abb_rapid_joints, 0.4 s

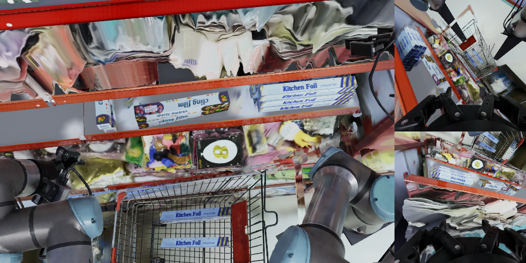R joints 28 -140 111 -82 -52 -50, 349 -414 477, 68 3 -74, 5 99 9, 87. L joints 75 -110 115 -107 -108 -50, 401 332 310, 12 -34 -93, -52 78 -35, 72. Camera 58 162 1226, 32 -16 -94, -45 -89 0
T_ROB_R: MoveAbsJ [28.0,-140.0,110.7,-82.3,-52.4,-49.7], vmax, fine, tool0;
T_ROB_R: g_MoveTo 87.4;
T_ROB_L: MoveAbsJ [75.1,-109.7,114.6,-107.5,-107.5,-49.7], vmax, fine, tool0;
T_ROB_L: g_MoveTo 71.6;

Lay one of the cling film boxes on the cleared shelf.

T_ROB_R: MoveAbsJ [31.1,-138.1,107.0,-80.8,-55.8,-46.3], vmax, fine, tool0;
T_ROB_L: MoveAbsJ [76.0,-105.6,116.7,-111.4,-113.7,-56.5], vmax, fine, tool0;
